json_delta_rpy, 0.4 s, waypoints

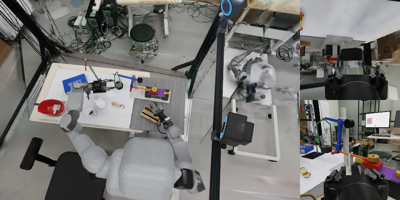R 477 -20 148, 77 60 -21, 61 -79 0, 33. L 617 306 150, 37 -89 -24, 92 38 0, 61. Camera 62 -32 1294, 36 2 -93, 10 -99 1

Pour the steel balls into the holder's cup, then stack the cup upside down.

{"right": {"position": {"x": -0.1, "y": 0.2, "z": 0.0}, "rotation": {"roll": 0.1, "pitch": 0.0, "yaw": 0.0}}, "left": {"position": {"x": -7.4, "y": 73.9, "z": 59.4}, "rotation": {"roll": -13.1, "pitch": 4.6, "yaw": 11.4}, "grip": 0.69}}
